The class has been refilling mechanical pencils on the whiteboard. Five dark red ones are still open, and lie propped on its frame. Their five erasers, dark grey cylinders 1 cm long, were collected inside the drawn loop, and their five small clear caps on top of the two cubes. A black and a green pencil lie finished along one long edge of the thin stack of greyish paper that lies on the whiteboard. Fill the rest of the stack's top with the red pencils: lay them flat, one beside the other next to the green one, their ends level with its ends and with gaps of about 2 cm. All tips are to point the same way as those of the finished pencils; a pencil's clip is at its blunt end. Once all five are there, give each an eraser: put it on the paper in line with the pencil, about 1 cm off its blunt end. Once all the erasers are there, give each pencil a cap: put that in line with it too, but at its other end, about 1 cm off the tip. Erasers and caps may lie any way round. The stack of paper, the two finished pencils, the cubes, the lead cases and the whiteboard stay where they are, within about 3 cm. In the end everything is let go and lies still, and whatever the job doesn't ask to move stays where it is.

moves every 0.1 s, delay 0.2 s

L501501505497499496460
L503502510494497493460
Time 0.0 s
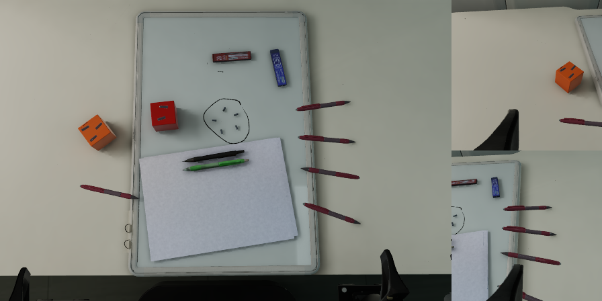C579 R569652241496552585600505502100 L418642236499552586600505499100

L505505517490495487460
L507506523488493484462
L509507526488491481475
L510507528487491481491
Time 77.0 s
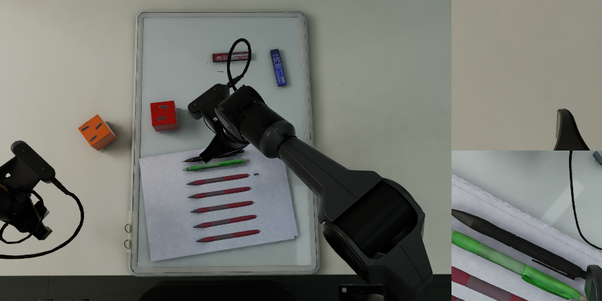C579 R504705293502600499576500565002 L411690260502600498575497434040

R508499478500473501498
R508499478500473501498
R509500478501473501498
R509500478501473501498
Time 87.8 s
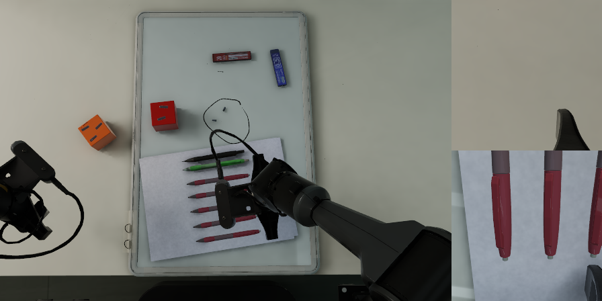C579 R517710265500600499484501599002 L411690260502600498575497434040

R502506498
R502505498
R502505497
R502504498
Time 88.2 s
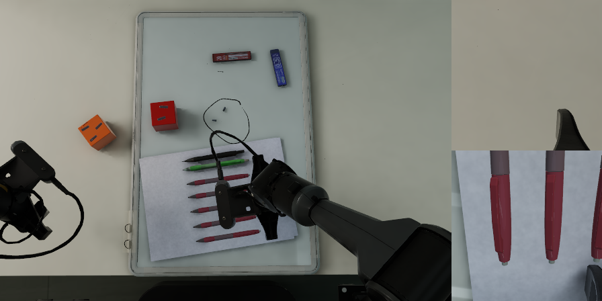C579 R517711265500600499484501599002 L411690260502600498575497434040

R502503499
hold
hold
hold
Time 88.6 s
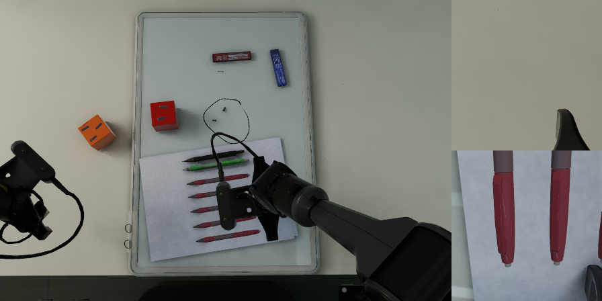C579 R517712264500600499484501599002 L411690260502600498575497434040

hold
R500498500500500500514
R500497500500500500514
R500486500500500500510
R500475500
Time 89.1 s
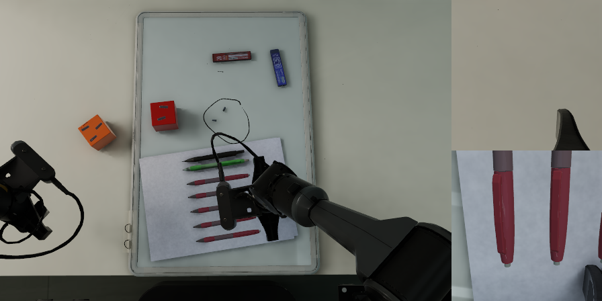C579 R517712264500600499484501599010 L411690260502600498575497434040

R496467507501502501500
R491462514501504501500
R485467524502506501500
R481474531502507502500
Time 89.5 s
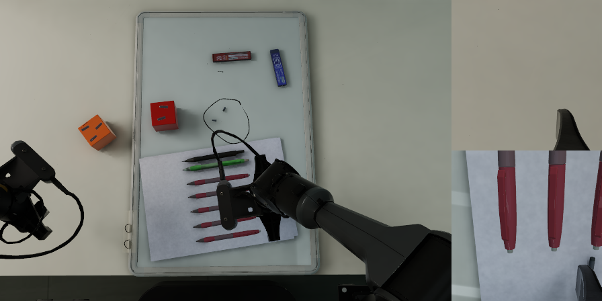C579 R517707265501600499485501599015 L411690260502600498575497434040

R480482535501507502500
R481489536500507501500
R482494535500507500500
R481495534500507500500
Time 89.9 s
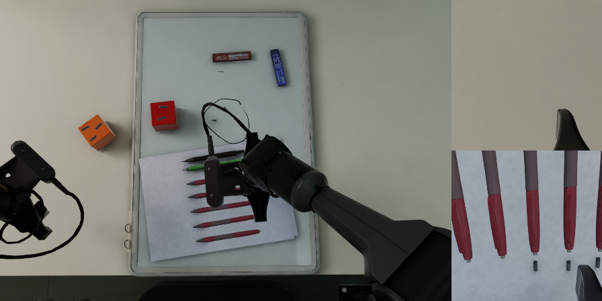C579 R511700275498600502491498600015 L411690260502600498575497434040

R481495534500507501500
R481495535500507501500
R481495536500507501500
R481495536500507501500
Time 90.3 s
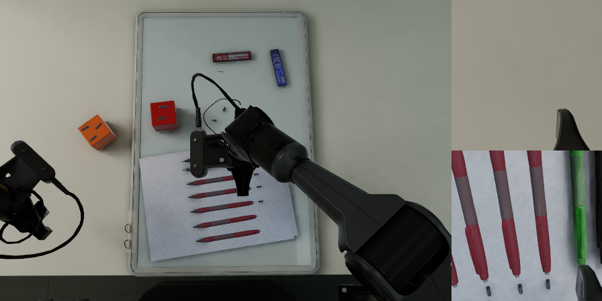C579 R504700286498600503498497600015 L411690260502600498575497434040

R481495534500507501500
R484495530500506501500
R488495523499505501500
R490496519500504501500
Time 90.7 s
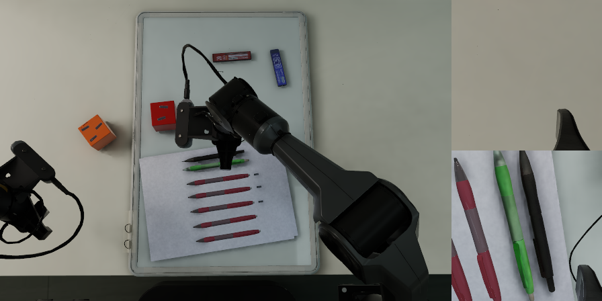C579 R497700298497600504505496600015 L411690260502600498575497434040

R491496516500504501500
R492496514501504502500
R494496512501504502500
R496495509500503502500
